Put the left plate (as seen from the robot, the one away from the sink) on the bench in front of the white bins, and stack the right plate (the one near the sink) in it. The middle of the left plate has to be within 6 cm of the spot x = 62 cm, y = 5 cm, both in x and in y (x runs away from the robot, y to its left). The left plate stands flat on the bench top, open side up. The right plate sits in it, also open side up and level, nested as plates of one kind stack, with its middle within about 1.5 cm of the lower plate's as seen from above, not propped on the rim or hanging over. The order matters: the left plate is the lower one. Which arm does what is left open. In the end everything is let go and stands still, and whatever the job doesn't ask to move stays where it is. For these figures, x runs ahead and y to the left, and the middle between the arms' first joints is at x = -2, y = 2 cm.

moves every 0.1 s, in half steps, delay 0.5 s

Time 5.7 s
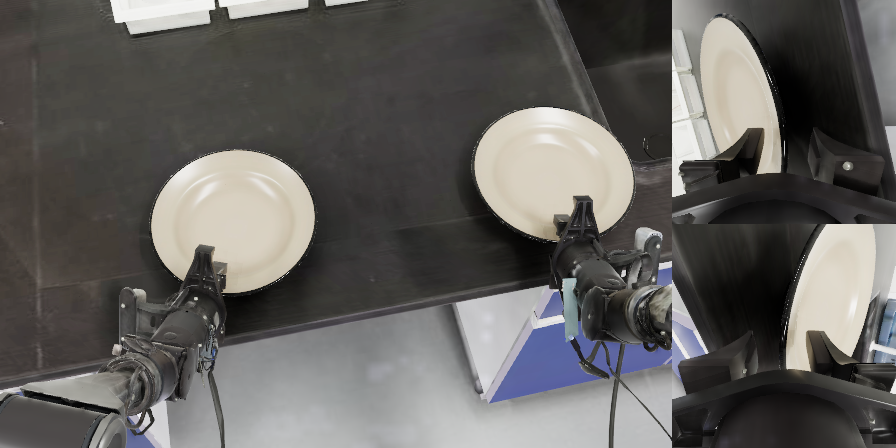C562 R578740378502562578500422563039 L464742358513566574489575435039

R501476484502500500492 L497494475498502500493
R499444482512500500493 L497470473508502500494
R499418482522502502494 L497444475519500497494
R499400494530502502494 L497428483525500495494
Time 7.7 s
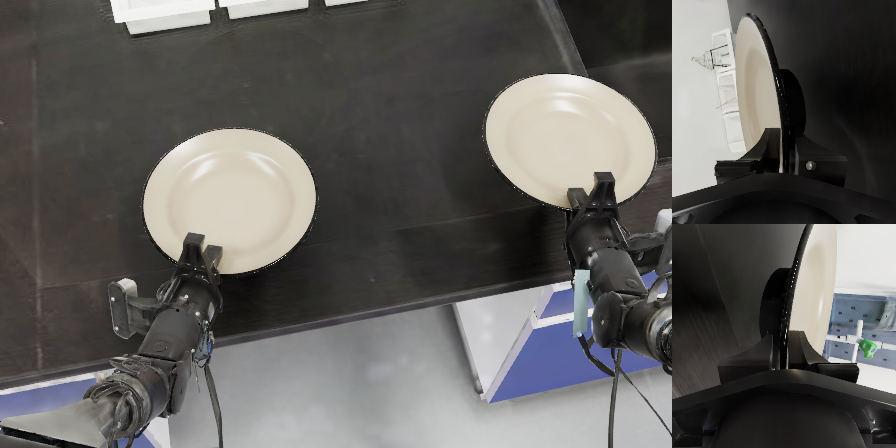C562 R578719381502540591501409540006 L465725361515546588492589455006

L502498513
L504496523
L512488557
L518488587498502500494
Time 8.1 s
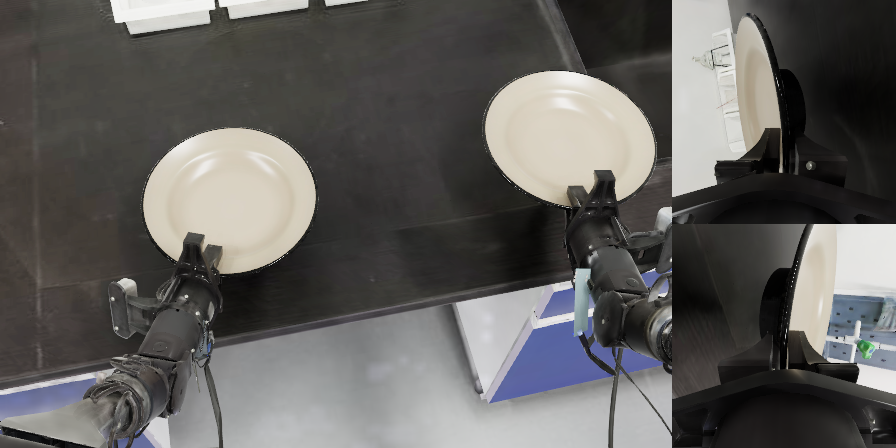C562 R578718381501540592500408540006 L465725361515545588492589455006

L524492612
L525496625
L529504628
L527510625497504504495
L524516610495504503495
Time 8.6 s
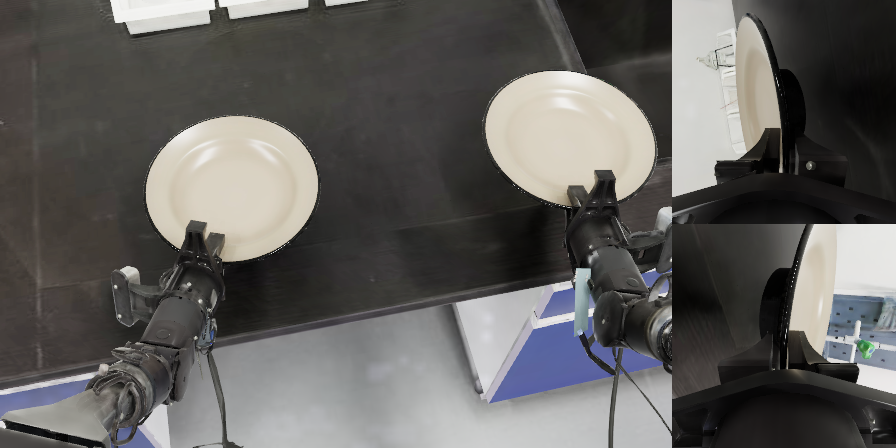C562 R578718381501540592500408540006 L467723367516544588493590456006

L521520595493502503495
L513522570491502504495
L508520552489500504495
L505514529487500504495
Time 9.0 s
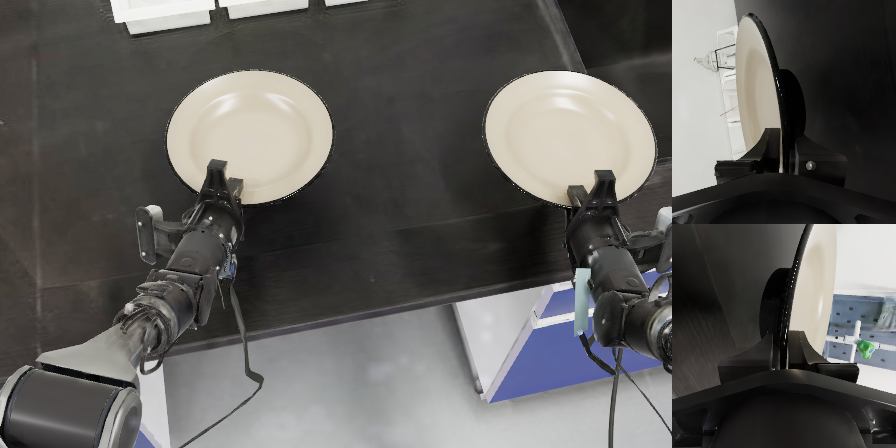C562 R578718381501540592500408540006 L471724387516545588494589455006

L501506516489502506495
L498506502487502504514
L496516491485502505500
L493528484481500505500
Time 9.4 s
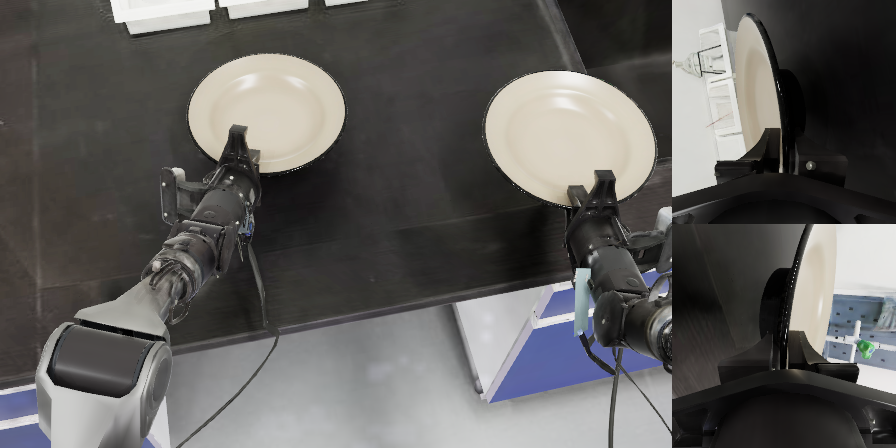C562 R578718381501540592500408540006 L475733402516551585492586450006

L492540478476500508493
R491498502 L491530482480500507504
R484496507500496500495 L494514487487500506506
R464490516500488500495 L494502491493500505519
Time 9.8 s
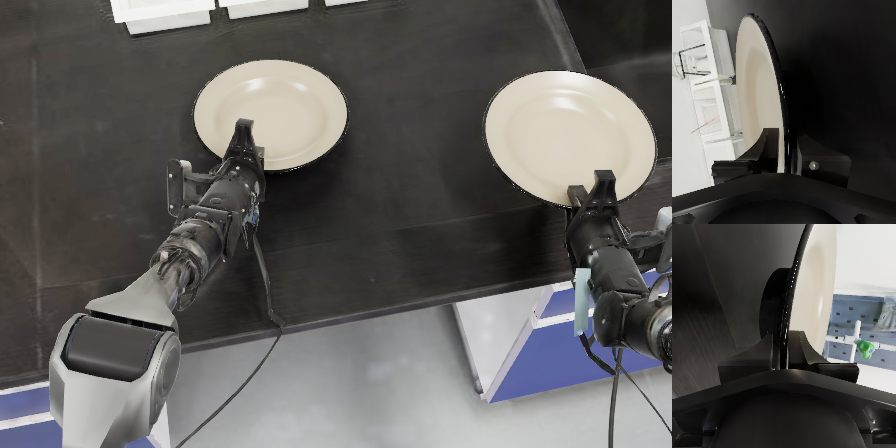C562 R578718381501540592500408540006 L476737405516555582491583445014

R449488523498484500495 L494500491493500503515
R420486534496474499495 L494502491493500505507
R400484542496470499495 L494502491493500505500
R383484549496466499495 L496502491493500503500
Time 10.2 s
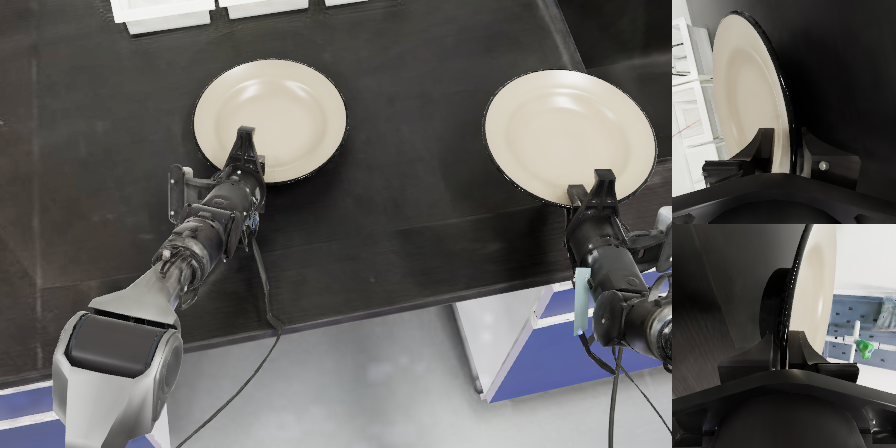C562 R578718382501539592501408539006 L475741403515562577490579439020

R374482554496464497495 L495498493
R370484555496466499495 L496490489
R368486555496466499495 L495486485
R370490555498470500495 L492480468
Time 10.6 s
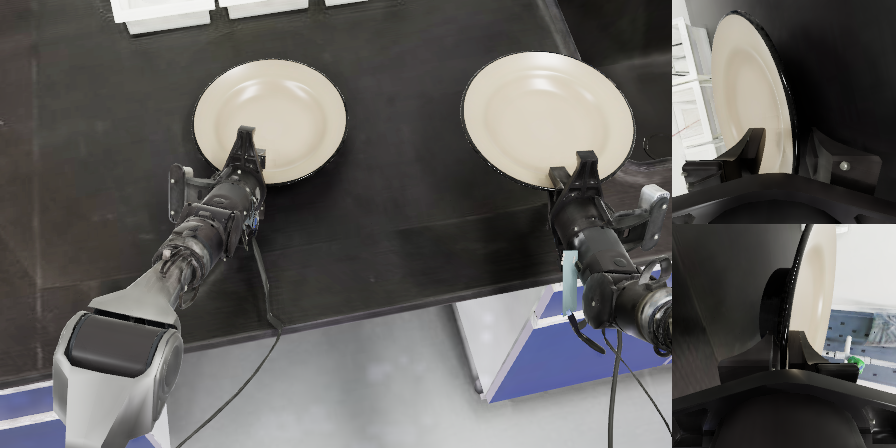C562 R569714387493538592498408538006 L475742403515562577490578439036

R372490555498472500495 L488476455
R374492554498476500495 L485466438
R378490552500480502495 L485456430
R390488546502486502495 L468448411502498502540
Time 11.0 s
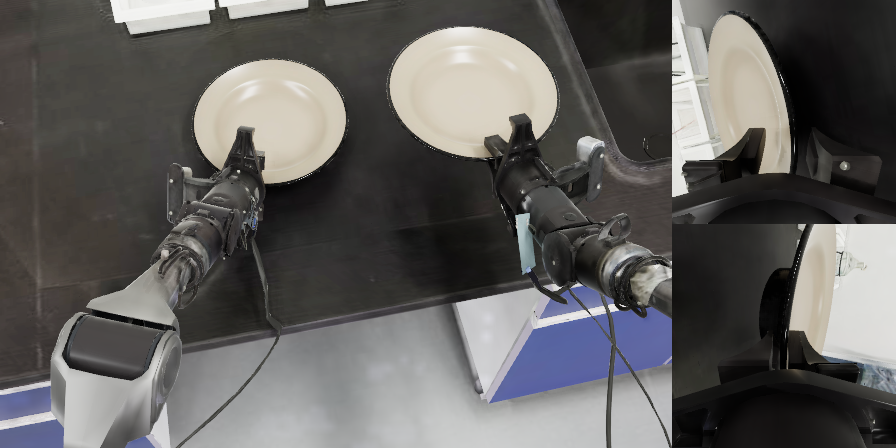C562 R551713396477539589490408538006 L475741402515564576489577437036

R401482540502488502495 L449444393502494502540
R419476532502492502495 L436444384500492500537
R434466526503494505495 L432446384498488500517
R454458516503496505495 L441460400498488500506
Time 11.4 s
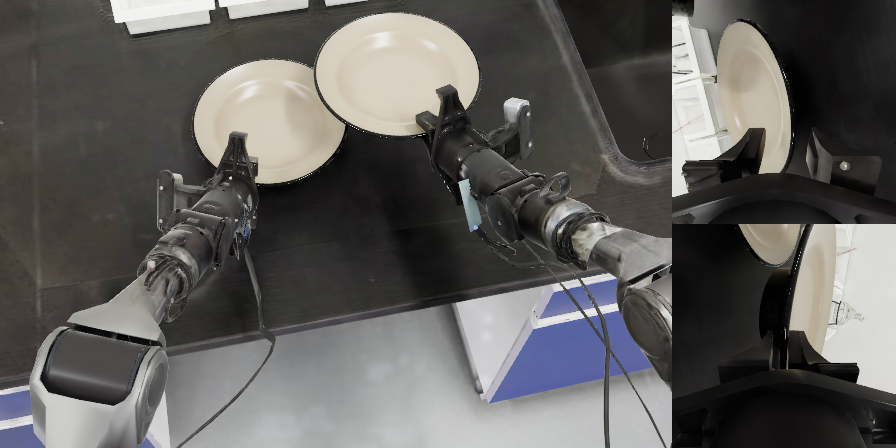C562 R527716408462542583482409538006 L473734394514564575489577437036

R470452509503498507495 L451476412494490499500
R484446501505498507495 L465500435492492499500
R491444496505500507495 L476516455490494500500
R493444495505500505495 L488528475490496500500
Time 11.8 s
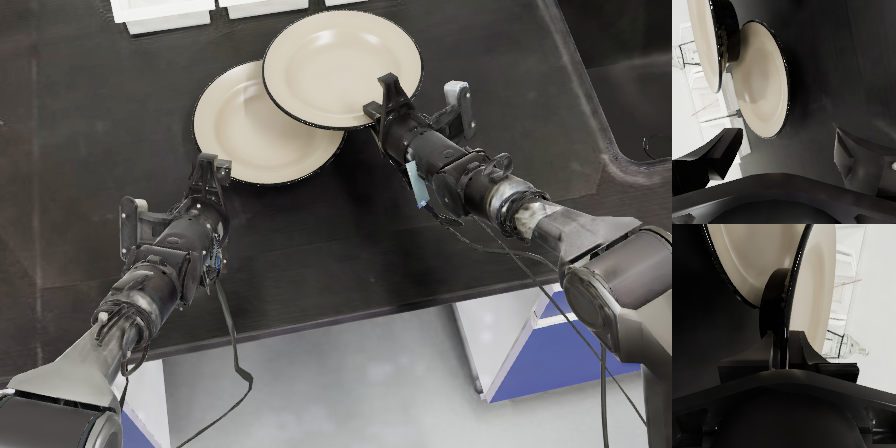C562 R513721415457543579478410538006 L467722379513563577489578438082

R493444495505500505495 L496536489490498500500
R495442495505500505495 L499540496490498500500
R495444493505500505495 L499542496488498500500
R495448493505500505495 L499542496488498500500
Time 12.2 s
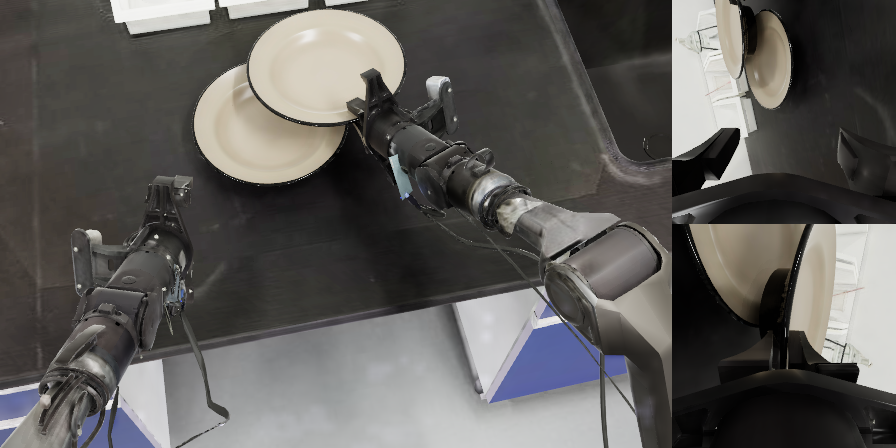C562 R507724418456544578478410538006 L458709364509559580493580441088

R496456497505500505495 L498542498490498500500
R498472500 L500536498492500500500
R500490500 L500528500494500501500
L500514502
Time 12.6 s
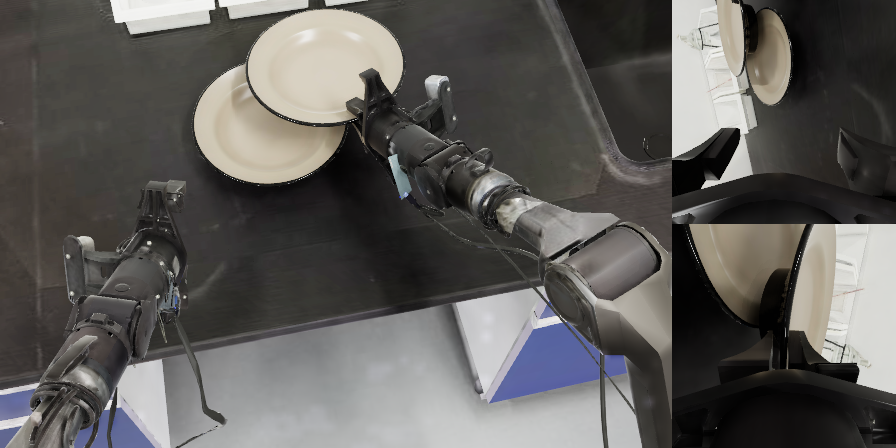C562 R507723418456544578477410538006 L457708362508559580494580441088

L502504502
hold
hold
hold
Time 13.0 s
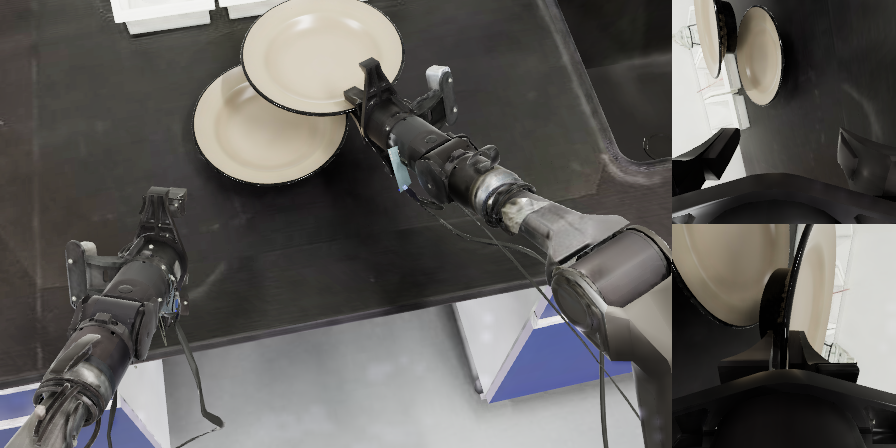C562 R506717418455541579479409536006 L456711361507563578494578438088

hold
hold
R489502494500498500495
R476504485500496500495
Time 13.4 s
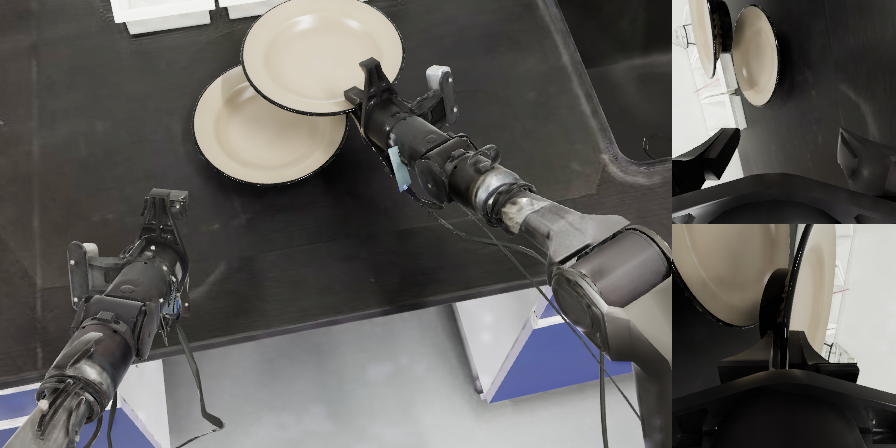C562 R506717418455541579480409536006 L456713362507563577494578437088

R449510468500488500495
R425514455500484498495
R417524452500482498495
R419532454500482498495
R441544467500488500495
R464550483502492500495
R485550495
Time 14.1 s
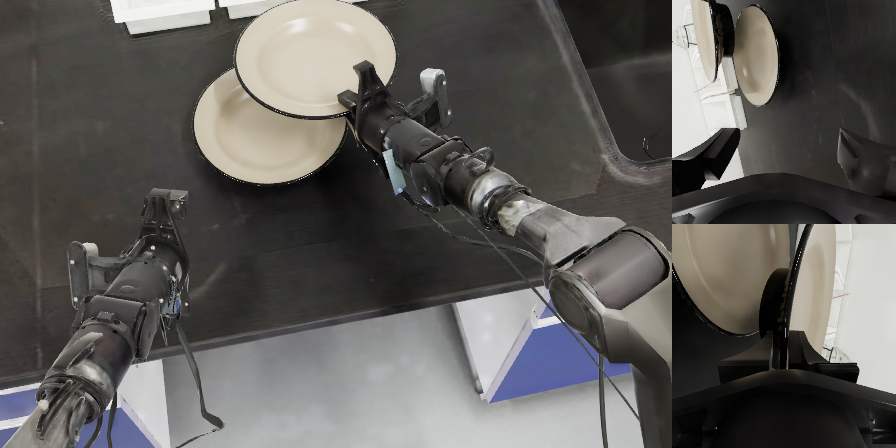C562 R502717415453541578479409536006 L456713362507563577494578437088

R496550501
R500546500
R500542500
R500526500502500500514
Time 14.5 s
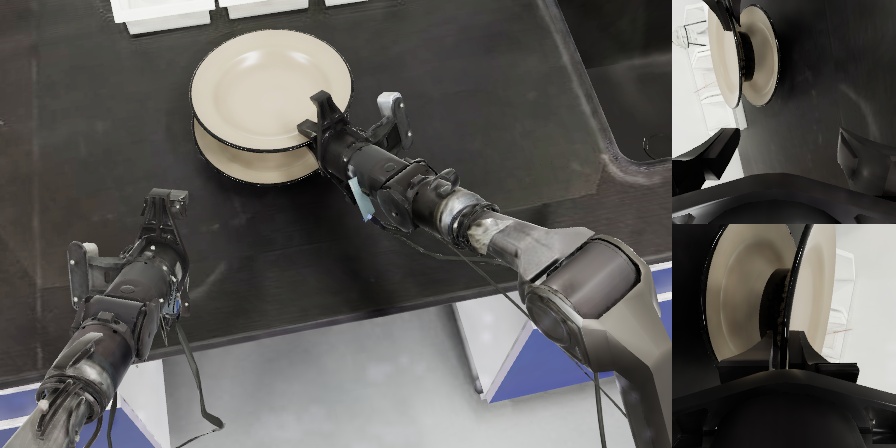C562 R489722407446543572475410535006 L456713362507563577494578437088

R500514500
R500516498500500498509
R503524494
R503526494495500495500
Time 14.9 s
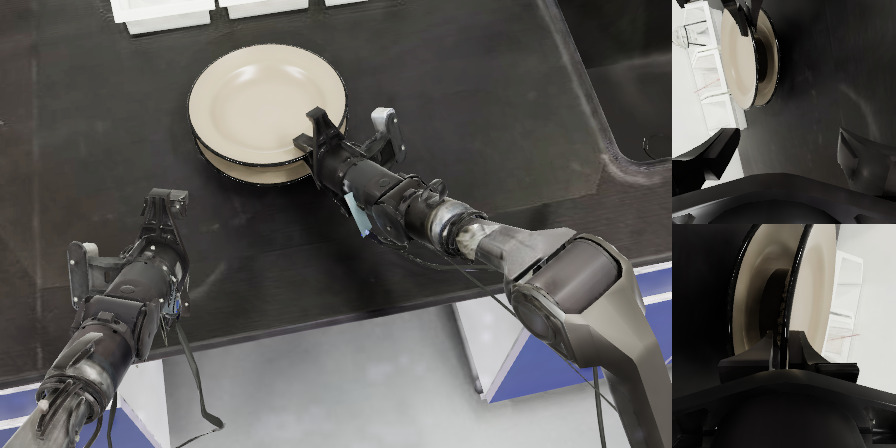C562 R488729406445542572475409534006 L456713362507563577494578437088

R503526494495500495500
R503524494495500495500
R503522494
R505520497
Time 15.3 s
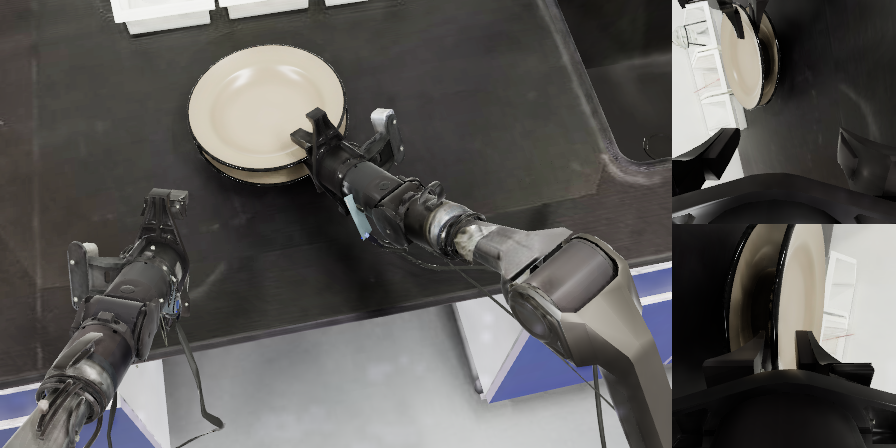C562 R488729407444539573477408531019 L456713362507563577494578437088

R505518497
R505514497
R502508498
hold
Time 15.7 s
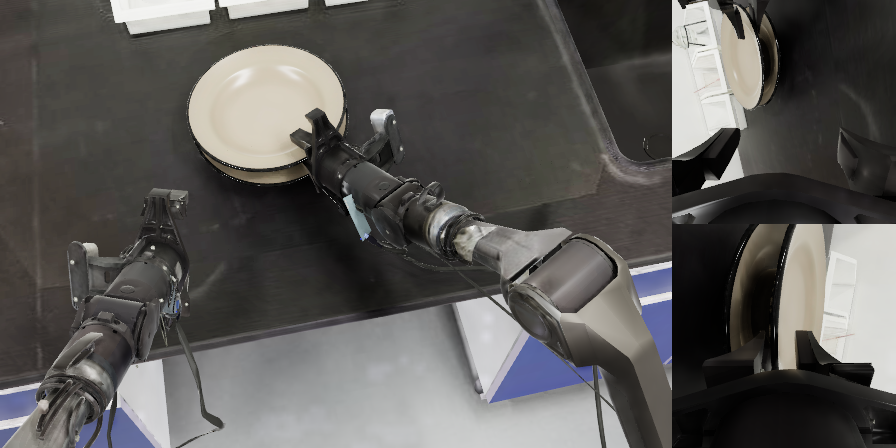C562 R488729407444539573477408531019 L456713362507563577494578437088

hold
hold
R505496493
R510494488
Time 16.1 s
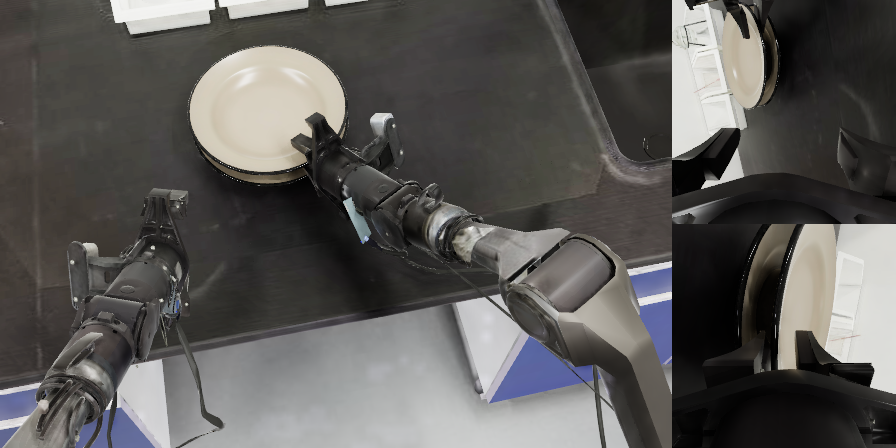C562 R488731406445541573475409533019 L456713362507563577494578437088

R524486472
R530474461
R540460449
R546452441506500503500
R564448431506500503540
R577446425506502503540
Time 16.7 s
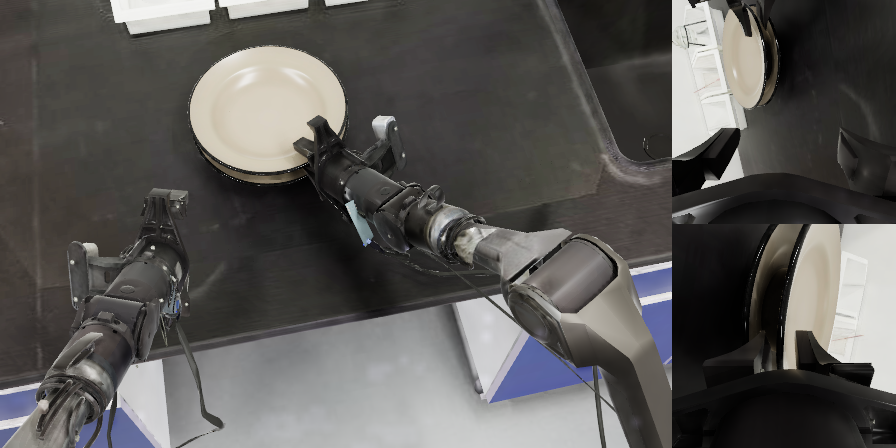C562 R489732405445543572474410534019 L456713362507563577494578437088

R585450424504504503540
R591452427502506502535
R581464438502506502522
R571474448500504500508
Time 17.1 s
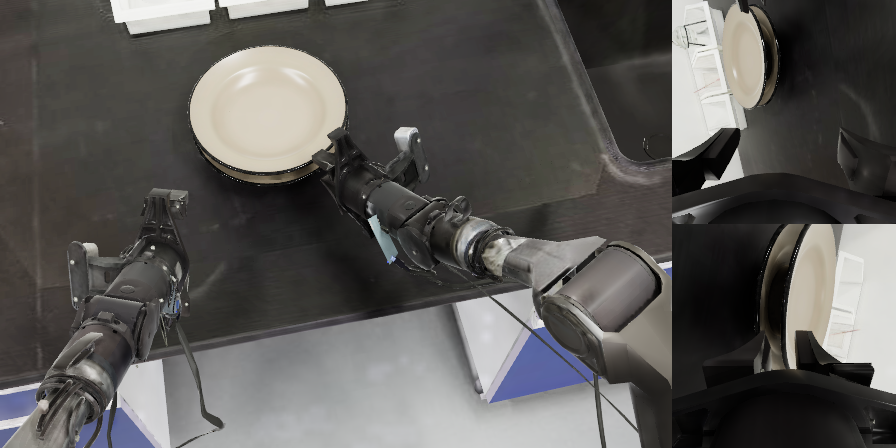C562 R497726396446543572474410534026 L456713362507563577494578437088

R549490466
R535502478498504500500
R518516489
R509524496
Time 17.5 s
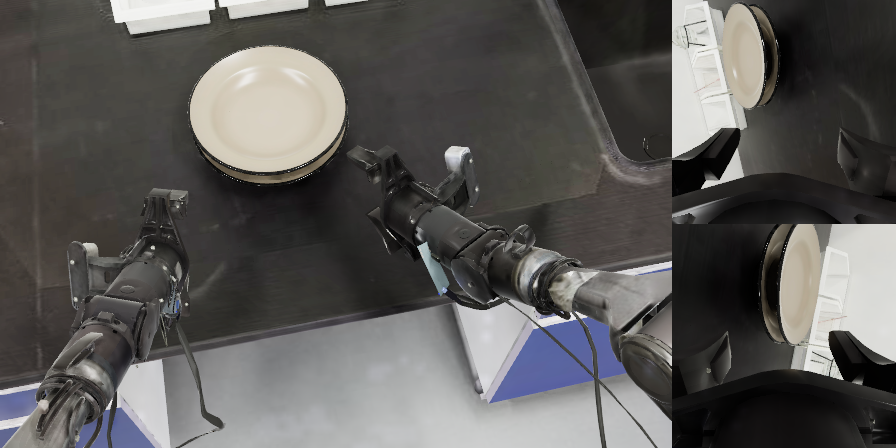C562 R511715382446541574476409533084 L456713362507563577494578437088

R504526501
R504528503
R502528502495500495500
R502528502495500495500
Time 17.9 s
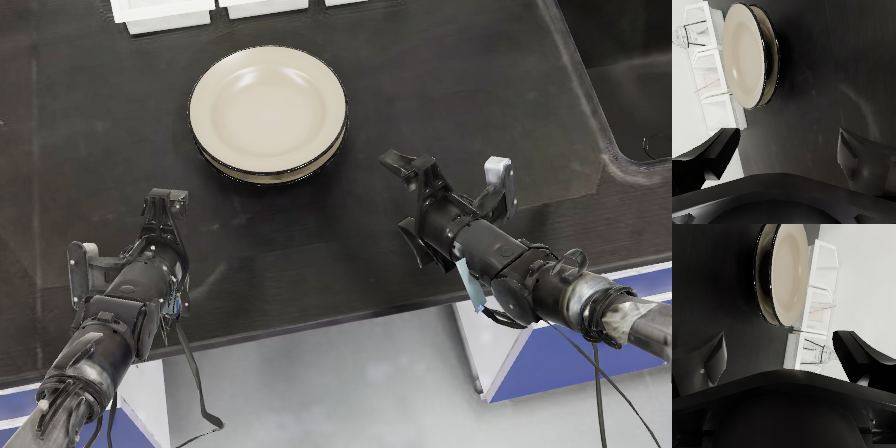C562 R519708376447538576479407531088 L456713362507563577494578437088

R502526502
R502522502
R502516500
R502508500
hold
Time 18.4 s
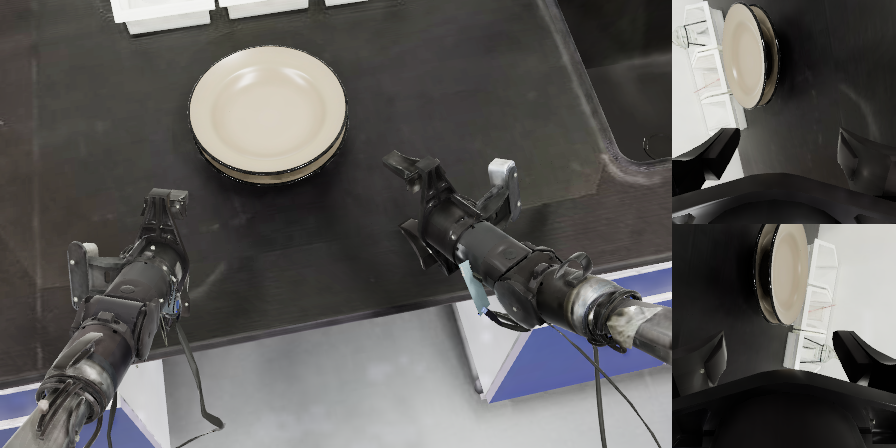C562 R519708376447538576479407531088 L456713362507563577494578437088

hold
hold
hold
hold
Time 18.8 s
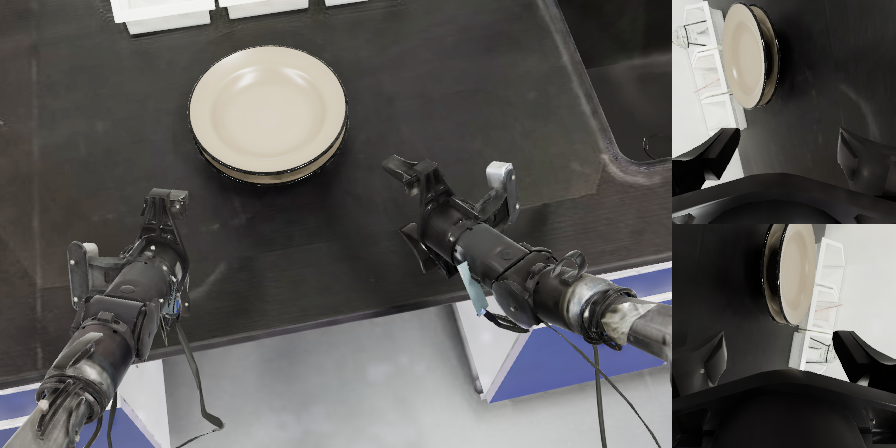C562 R519711376448540575477408533088 L456713362507563577494578437088

hold
hold
hold
hold
hold
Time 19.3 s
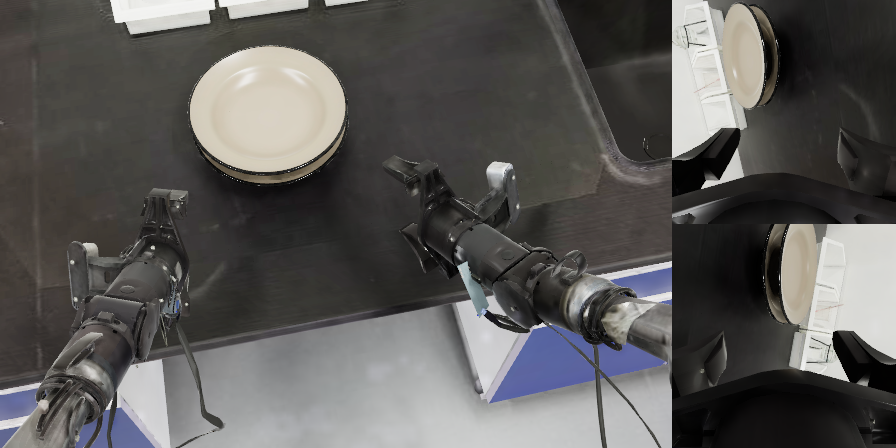C562 R520711376448540575477408533088 L456713362507563577494578437088

hold
hold
hold
hold
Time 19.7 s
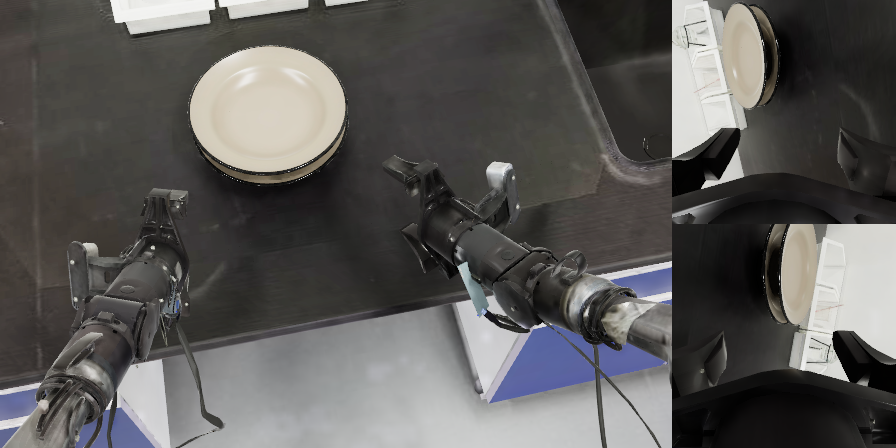C562 R519711376448540575477408533088 L456713362507563577494578437088

done
